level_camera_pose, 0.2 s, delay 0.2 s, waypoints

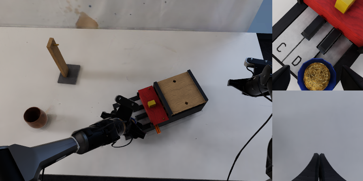R 407 743 382, 9 96 28, 97 -2 -26, 0. L -27 773 271, 24 88 42, 88 -2 -47, 68. Camera 875, 0 89 46, 100 0 0
R602686346509596528597498474000 L493693318524588542588498453068

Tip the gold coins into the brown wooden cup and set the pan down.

R601686346508595529597499475000 L493696317528585544588496453068
